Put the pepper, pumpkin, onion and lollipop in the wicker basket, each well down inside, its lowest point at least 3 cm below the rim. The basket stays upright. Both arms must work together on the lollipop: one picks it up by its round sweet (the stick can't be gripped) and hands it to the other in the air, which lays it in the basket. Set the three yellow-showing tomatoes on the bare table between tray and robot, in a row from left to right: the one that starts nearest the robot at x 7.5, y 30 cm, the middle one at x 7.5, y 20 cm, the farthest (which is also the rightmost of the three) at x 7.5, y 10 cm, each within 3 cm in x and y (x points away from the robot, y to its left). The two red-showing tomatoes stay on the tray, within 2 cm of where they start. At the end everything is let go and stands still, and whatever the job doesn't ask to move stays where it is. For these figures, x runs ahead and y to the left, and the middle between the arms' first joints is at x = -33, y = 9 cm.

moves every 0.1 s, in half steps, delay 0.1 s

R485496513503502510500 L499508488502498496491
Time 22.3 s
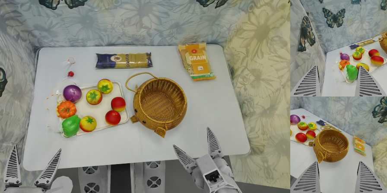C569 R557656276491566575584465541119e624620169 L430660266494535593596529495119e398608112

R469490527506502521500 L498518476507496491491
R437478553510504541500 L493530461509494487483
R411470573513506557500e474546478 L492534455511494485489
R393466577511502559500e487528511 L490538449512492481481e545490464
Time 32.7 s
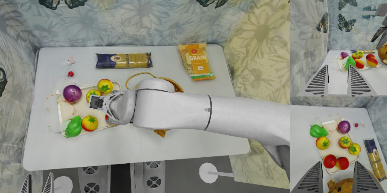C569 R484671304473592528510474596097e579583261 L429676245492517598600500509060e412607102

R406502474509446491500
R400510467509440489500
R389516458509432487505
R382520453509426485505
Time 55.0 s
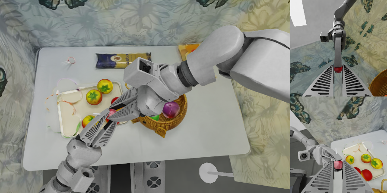C569 R490631288433573485502523597025e604563242 L491630288554457572574565483024e388640171

L498502500500500500527
L498502500500500500518
hold
R515512511503506492490 L489508485
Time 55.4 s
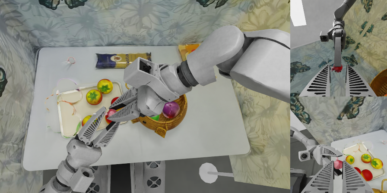C569 R490630288433572484502523597025e604563242 L491630289554457572574565483048e388640170

R530522521503512484490 L477518470
R565548542503526468490 L454564456479490490508
R589564558502536458490 L434600450457480482508
R605572565502540450490 L433624462438472476513
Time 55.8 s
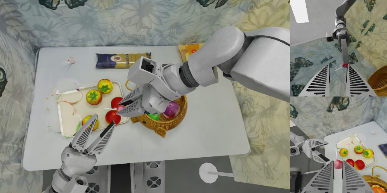C569 R499637295443582494518519596025e602561243 L483637283548460578578560482053e387637164

R610576570503542448490e455490534 L440632477428466474510
R611576566503542448490e444500541 L449624485428466474514
R608582556500540450490 L455612492432468474510
R605580557500538452490 L460596495440472475512
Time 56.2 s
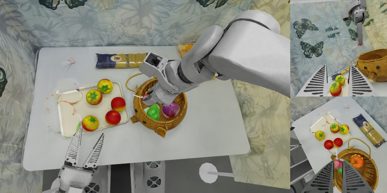C569 R520652310476597510551504586025e593558249 L471661280523496597592534479069e389634147

R604582555500536452490 L466586495446474477508
R584590548499528462490 L468576497451476482510
R567598538498520472490 L470568499455476482507
R544604522497512484490e462540523 L472558504461478483509
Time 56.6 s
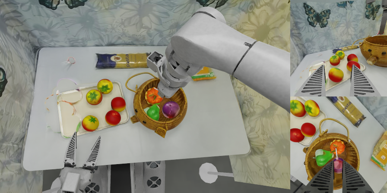C569 R539668322507599513568486572025e579562257 L463679279507532594599512488081e396639140

R525604514499504494490e480540516 L474550504463480485507
R505590510 L482536504473486490506
R511586507 L490520505485490493500
R512574505 L494508503492496495500
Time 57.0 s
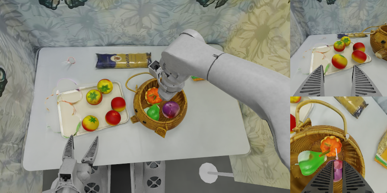C569 R543685326511599513570483569025e575570260 L459689279501552586600502498089e406648140

R510566501
R508552501
R508542499 L504500498
R504528498 L504500498
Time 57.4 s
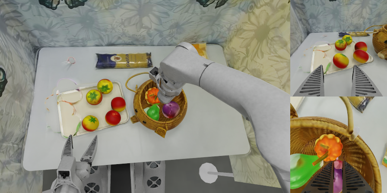C569 R545699327512599512570483569025e574578262 L458690280500554584600501500090e408650141

R504520498
R506510501500500498515
R506504501500500498515
R506502503500500498512
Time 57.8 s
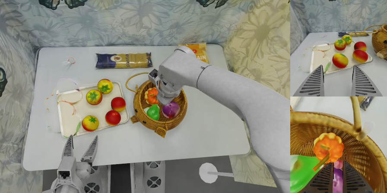C569 R544702326511599512570483569027e574580262 L458690280500554584600500500090e408650141

R508502501
R506504499
R504502498
hold
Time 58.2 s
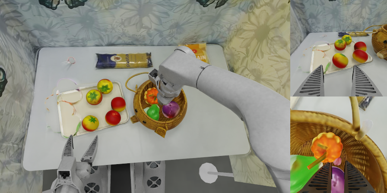C569 R545702327512599512570483569038e574579262 L458690280500554584600500500090e408650141

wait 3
R496480496
R493458491
R483406484
R474364482
R465340489502502504500
